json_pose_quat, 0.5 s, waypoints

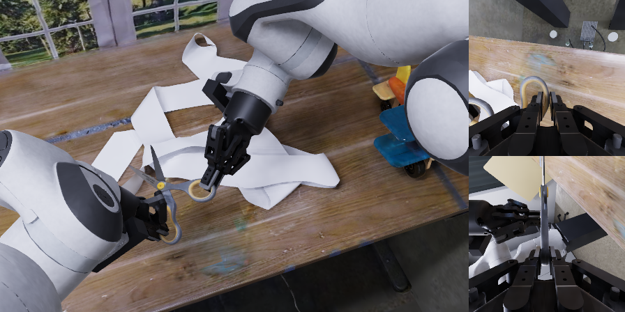R 419 -8 215, -62 71 -33, 0 -42 -91, 10. L 376 105 181, 0 -42 -91, -13 90 -42, 10. Camera 48 81 880, 51 -18 -84, -33 -94 0
{"right": {"position": [0.419, -0.008, 0.215], "rotation": [0.506, -0.797, -0.178, 0.277], "gripper": 0.010}, "left": {"position": [0.376, 0.105, 0.181], "rotation": [0.014, 0.061, -0.975, 0.214], "gripper": 0.010}}

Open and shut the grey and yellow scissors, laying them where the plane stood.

{"right": {"position": [0.405, -0.002, 0.213], "rotation": [0.520, -0.814, -0.139, 0.219], "gripper": 0.000}, "left": {"position": [0.377, 0.105, 0.182], "rotation": [0.014, 0.062, -0.974, 0.215], "gripper": 0.000}}
